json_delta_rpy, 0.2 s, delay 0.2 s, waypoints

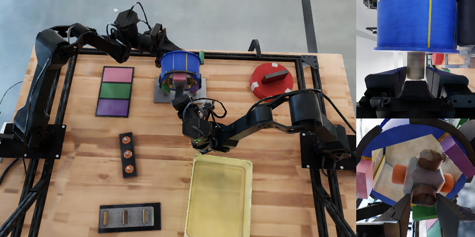R 155 10 114, 93 37 -6, 4 -27 -96, 26. L 289 18 130, -31 -95 1, 1 -1 -100, 30. Camera -232 -10 863, 37 3 -93, 4 -100 -1

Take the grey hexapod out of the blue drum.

{"right": {"position": {"x": -46.5, "y": -8.3, "z": -0.6}, "rotation": {"roll": 0.6, "pitch": -0.2, "yaw": -0.3}, "grip": 0.00}, "left": {"position": {"x": -1.0, "y": 0.0, "z": 0.8}, "rotation": {"roll": 0.0, "pitch": -0.4, "yaw": -0.3}, "grip": 0.00}}
